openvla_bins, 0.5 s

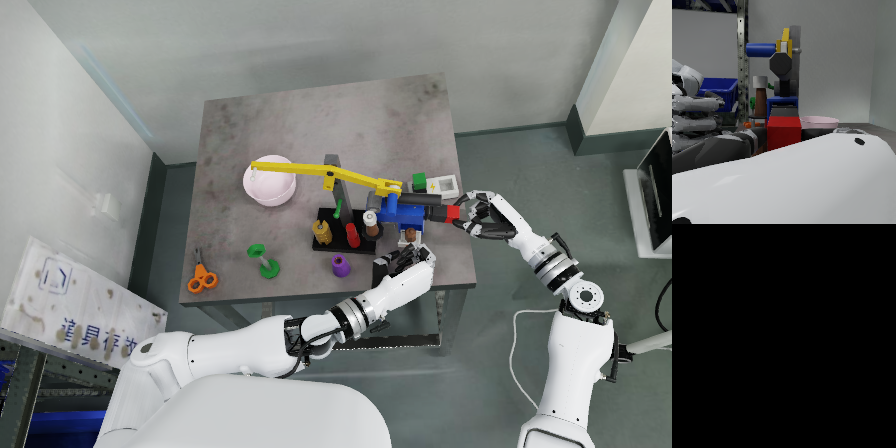R 219 -18 888, -98 -17 -10, 11 -90 42, 24, tips -39 127 189, -45 170 207, -50 121 152, -70 125 143, -91 130 136. L 135 58 924, 17 -55 82, 98 5 -17, 24, tips 22 98 202, 22 159 213, 33 118 159, 55 122 155, 77 127 151. Camera 908, -15 -45 -88

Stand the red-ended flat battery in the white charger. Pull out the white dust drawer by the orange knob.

128 128 128 128 128 128 0 128 128 128 128 128 128 128 128 128 128 128 128 128 128 128 128 128 128 128 128 128 76 128 128 128 128 128 128 128 128 128 128 128 128 128 128 128
